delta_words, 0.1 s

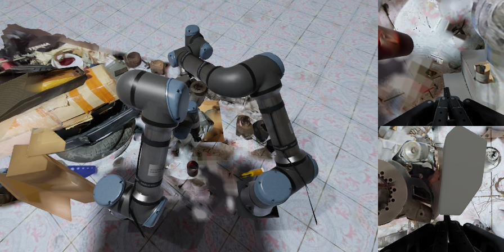R -10 926 920, -5 100 -6, -77 0 64, 0. L 21 1099 554, 10 99 -10, -44 13 89, 0. Camera 1206, -2 86 51, 100 2 0

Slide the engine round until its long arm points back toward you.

R left 16 near 2 tipnear 1 ccw 3 open 1 L right 11 up 3 away 6 ccw 2
